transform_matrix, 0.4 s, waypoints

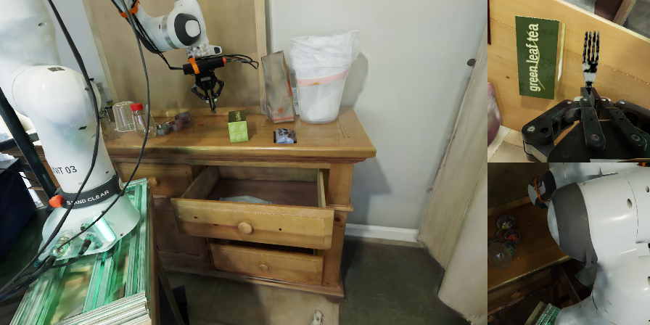R 382 349 127, 10 4 -99, -97 21 -9, 8. Camera 204 -574 353, 26 85 -47, 94 -34 -10
matrix: -0.209 -0.973 0.097 0.382 -0.976 0.214 0.039 0.349 -0.059 -0.087 -0.994 0.127; gripper: 0.008

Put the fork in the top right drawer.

matrix: -0.723 -0.688 0.054 0.350 -0.689 0.725 0.008 0.189 -0.045 -0.032 -0.998 0.122; gripper: 0.000
